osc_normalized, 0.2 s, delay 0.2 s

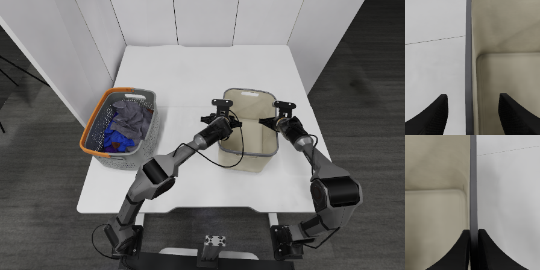R 442 -302 200, 63 -12 -76, -20 -98 -2, 6. L 450 -64 219, 70 -11 -71, -16 -99 0, 48. Camera -107 22 953, 54 0 -84, 0 -100 0

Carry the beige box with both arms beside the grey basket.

[0.000, 0.000, 0.000, 0.000, 0.000, 0.000, 1.00, 0.012, -0.005, -0.027, 0.000, -0.004, 0.003, 0.30]
